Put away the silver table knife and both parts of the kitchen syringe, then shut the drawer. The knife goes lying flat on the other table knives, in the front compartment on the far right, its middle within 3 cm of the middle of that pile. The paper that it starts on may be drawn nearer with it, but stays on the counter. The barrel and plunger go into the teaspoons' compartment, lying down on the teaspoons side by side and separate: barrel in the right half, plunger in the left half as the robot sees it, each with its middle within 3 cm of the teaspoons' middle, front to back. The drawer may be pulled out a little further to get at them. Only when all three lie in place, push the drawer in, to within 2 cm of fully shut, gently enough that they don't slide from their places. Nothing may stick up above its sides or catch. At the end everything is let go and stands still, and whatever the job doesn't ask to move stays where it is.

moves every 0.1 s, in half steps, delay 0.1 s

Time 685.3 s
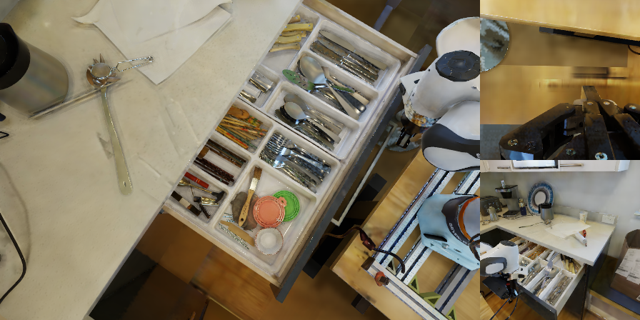C581 R618710300522597486446500416000e645555248

hold
hold
hold
hold
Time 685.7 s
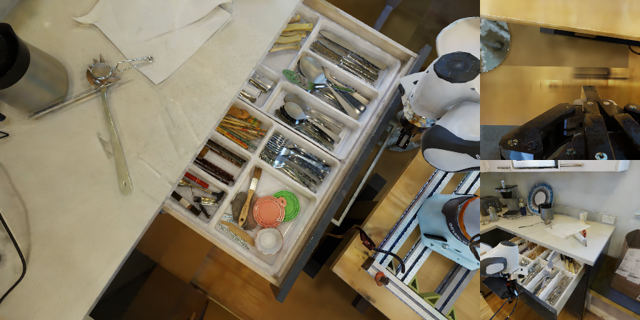C581 R618711300522596486446500416000e645555249

hold
R490498506
R480498512
R472498517
R466500521
R461502523
R457502523498502502500
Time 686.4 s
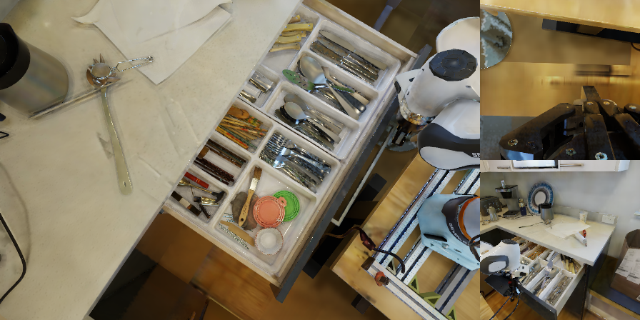C581 R615710303522597487447501415000e644555250

R443504529500502506500
R425502540504502510500
R405500554508502516500
R386500565512500520500
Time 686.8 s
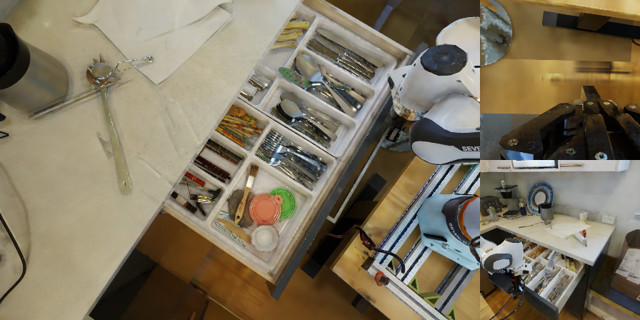C581 R611711305521597488446501416000e640556254

R374500573511500522500
R370500577513498524500
R368498577511498524500
R370498577511496524500
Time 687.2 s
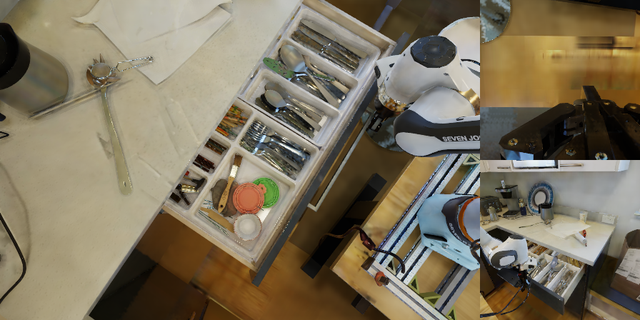C581 R597711314513599494445502417000e635557258

R372498575511496524500
R376498575511496522500
R376498573511496522500
R376498573511496522500
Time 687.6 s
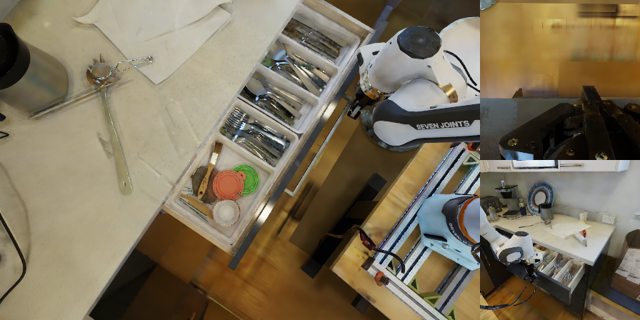C581 R582711324503600500445502417000e628559263

R376498575511496524500
R374496575511496524500
R374496575511496524500
R374496575511496524500
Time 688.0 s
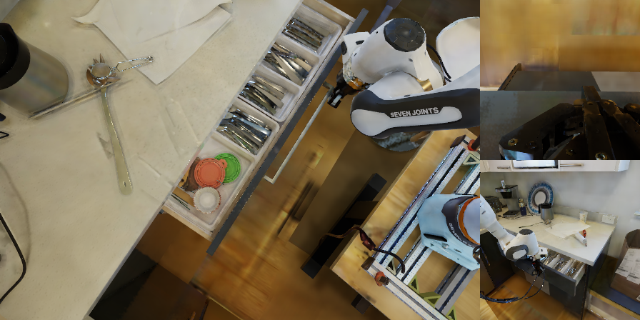C581 R568712333494600506445501417000e621563268

R374496577513496524500
R378494577513498524500
R386494573511498522500
R394494568510498520500
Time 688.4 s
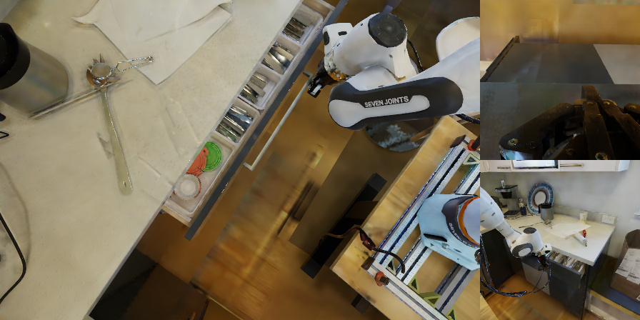C581 R553712341484598512445502417000e614567273

R403494564508496518500
R411494560506496516500
R419492554506496514500
R425492550504498512500
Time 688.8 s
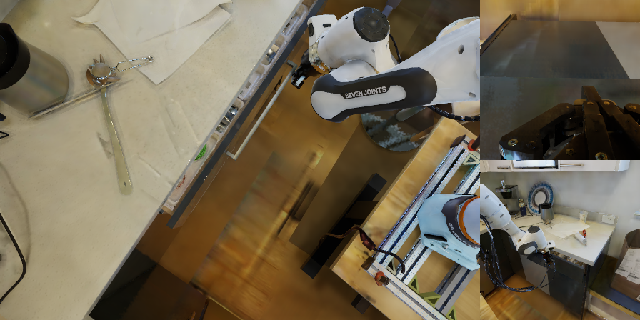C581 R542712348478596516445502416000e610571277

R433492544504498512500
R439492541504498510500
R445492537502498510500
R447492535502500510500
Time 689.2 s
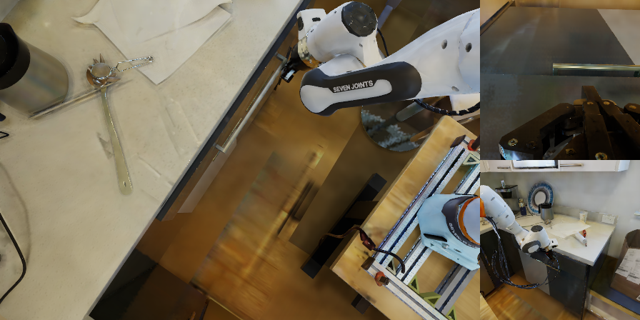C581 R535712353476595518446502416000e607574280

R457490529502500508500
R465490523502500508500
R474488517500500506500
R478488513500500506500
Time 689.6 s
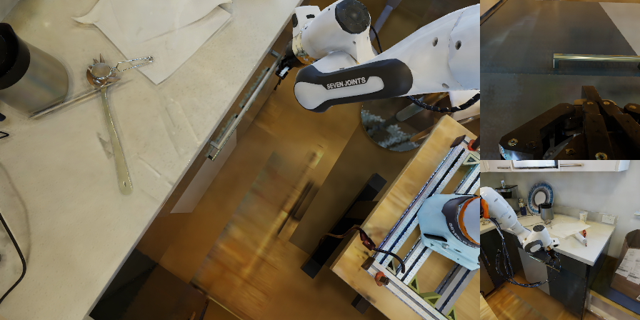C581 R532713355475595518446502416000e605576282

R480488512500500506500
R480486512500500506500
R480486512500500506500
R480486512500500506500
R480486512500500506500
R480486512500500506500
R482486510
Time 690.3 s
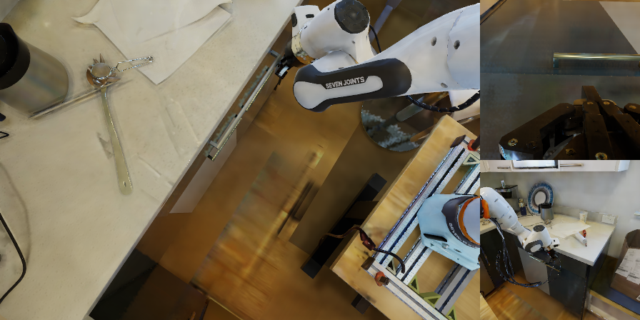C581 R531713356474595518445501416000e605577282

R484488510
R488488508
R492490506
R496492504
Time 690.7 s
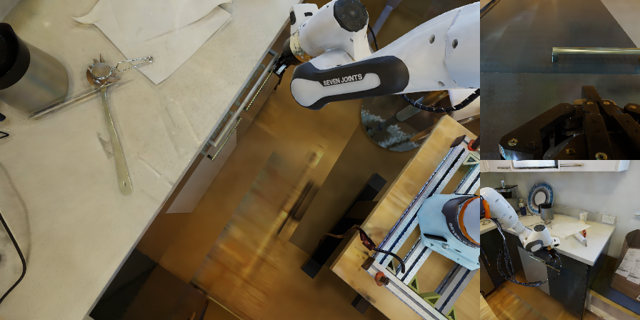C581 R530712357473594519445501416000e605577282

R498494502
R500496500
R502496500
R502496500
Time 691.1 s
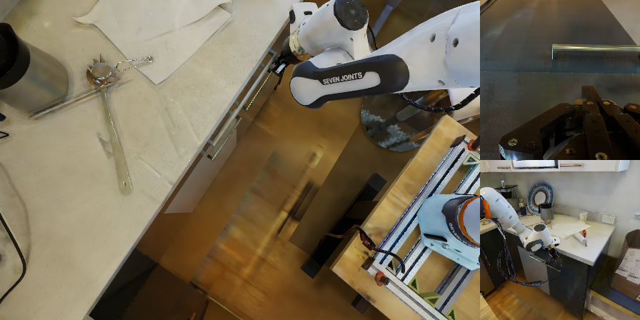C581 R529711357472594519445500416000e605577282

R502496500
R502496500
R502496500
hold
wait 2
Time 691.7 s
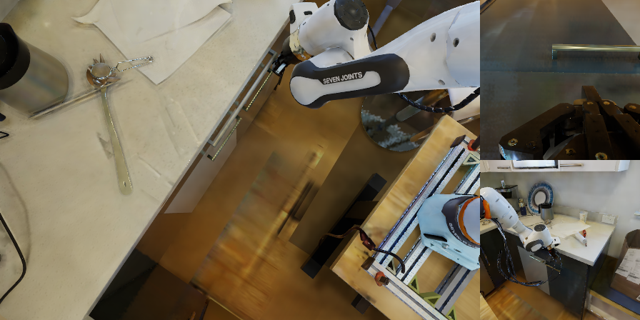C581 R529711357472594519446500416000e605577282

hold
R518492488500500498517
R537486477498500498517
R557474463498500496539
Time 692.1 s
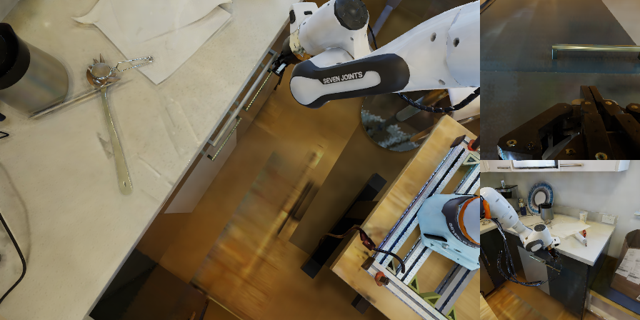C581 R529711357472594518446500416008e606577282

R575464452496500494530
R571470448496500494522
R577462438492500492540
R584452432490500490531
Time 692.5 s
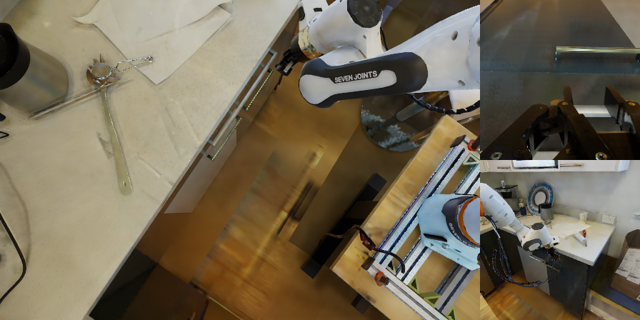C581 R534706356472594519446501416041e610572279

R586450432490500488540
R585450436490500488538
R571468446492498488529
R555488453494500490520
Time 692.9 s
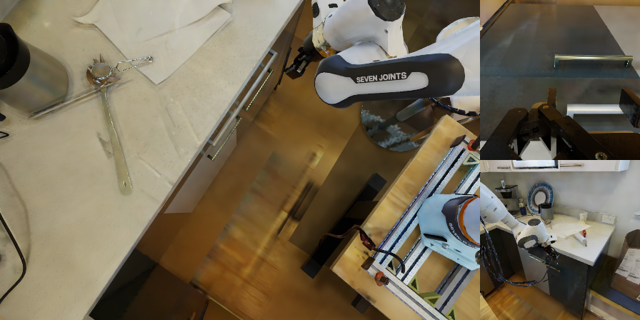C581 R540698351473595517446500416072e616566273

R543504461496500490510
R537516467496500490500
R533518471496500490500
R531516473496502492500
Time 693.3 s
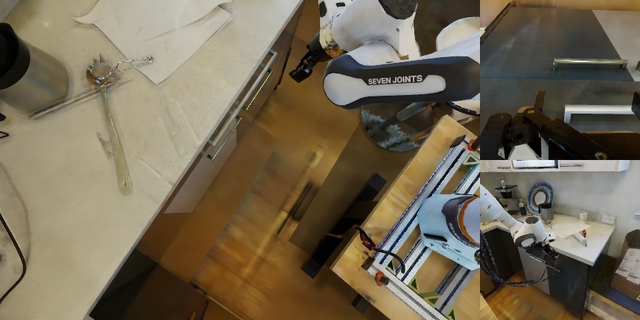C581 R543695349474595517446500416088e619564270

R529516473496502492500
R529514475496502492500
R529514475496502492500
R527514475496502492500
R527514475496502492500
R527514475496502492500
R527514475496502492500
R527514475496502492500
R525512477496502494500
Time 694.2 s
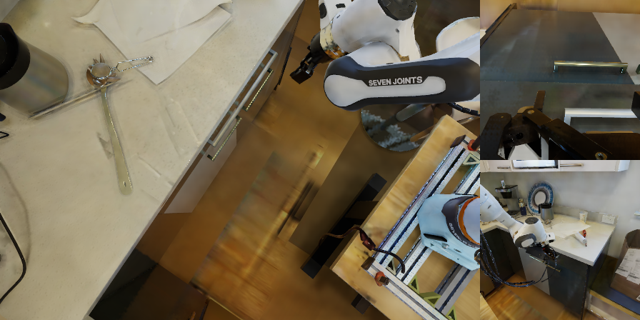C581 R544696349475596516447500415088e619564270

R516506480
R510500488
R506498494
R504498496
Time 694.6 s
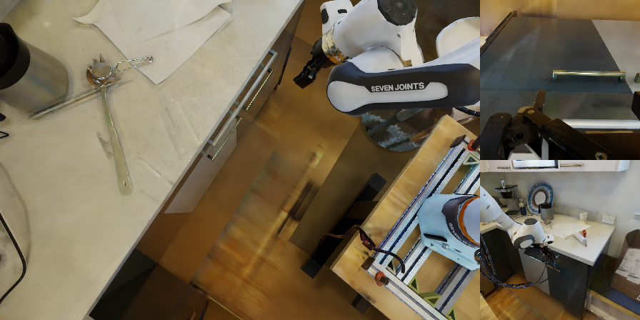C581 R546698346477596515447501415088e619564269

R502498498
hold
hold
hold
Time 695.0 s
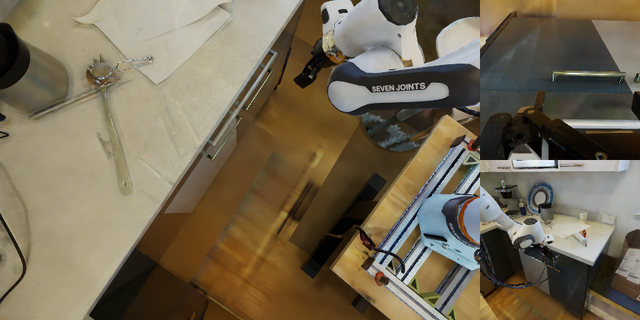C581 R546697346477596515446500416088e619564269

hold
hold
hold
hold
hold
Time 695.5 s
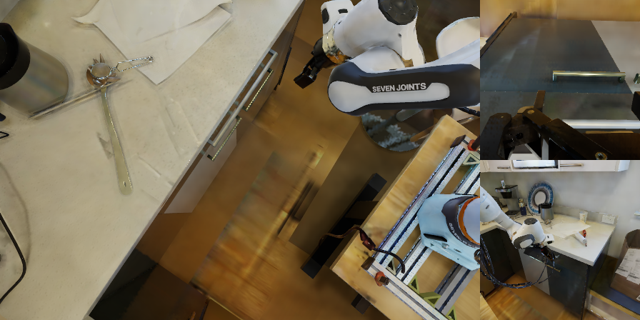C581 R546697346477596515446500416088e620563269

hold
hold
hold
hold
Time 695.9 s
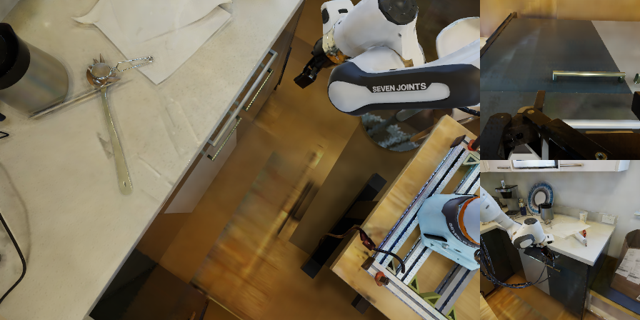C581 R547697346477596515446500416088e620563269

hold
hold
hold
hold
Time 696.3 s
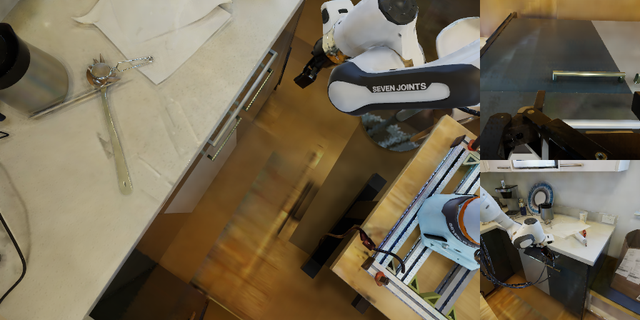C581 R547697346477596515446500416088e620563269

done
